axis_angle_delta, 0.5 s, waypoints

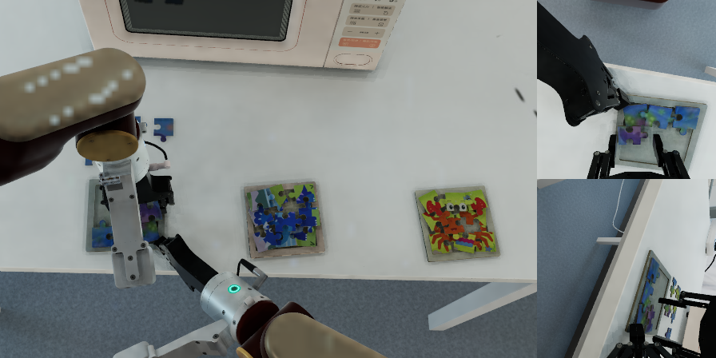R 406 93 13, 58 57 -58, 45 36 82, 0. L 453 118 29, -5 -6 -100, -16 99 -5, 45. Camera 168 12 892, 36 -8 -93, -1 -100 8

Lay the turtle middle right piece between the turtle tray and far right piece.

right position: -0.1 -0.1 -0.2; rotation: -0.60 0.80 -0.08 0.4
left position: -0.1 -0.2 -1.1; rotation: -0.92 0.31 -0.23 0.2; gripper: 4.6
